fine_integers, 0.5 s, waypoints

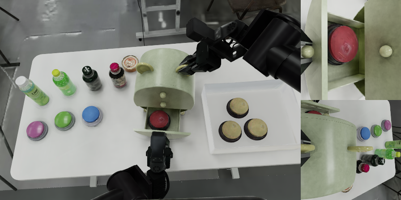R 568 -74 264, 7 65 -76, 99 -10 1, 13. L 389 10 49, 77 -8 -63, -10 -99 0, 20. Camera 150 -1 909, 43 5 -90, 0 -100 -6
56821,-7412,26380,-19156,-17328,-7172,1344,38913,955,4944,28002,-1441,13240,2017

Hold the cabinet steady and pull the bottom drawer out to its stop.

56827,-7413,26382,-19225,-17291,-7059,0,37042,1109,4849,28025,-1424,13108,3984
